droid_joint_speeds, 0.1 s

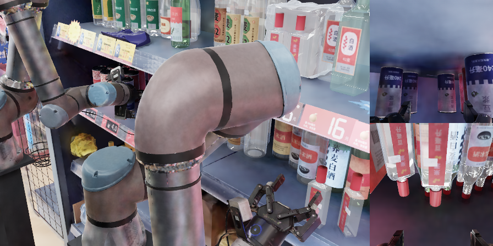R joints -21 -45 125 -11 -35 -245, 248 -635 486, 84 -11 54, 13 99 0, 87. L joints 27 -72 145 -175 -18 -76, 509 155 437, 88 37 -30, -39 92 0, 73. Camera -454 -932 947, 68 61 -40, 67 -75 0

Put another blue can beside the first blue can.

[0.00, 0.00, 0.00, 0.00, 0.00, 0.00, 0.00, 0.28, 0.50, -0.85, -0.16, -0.11, 0.54, 0.17]
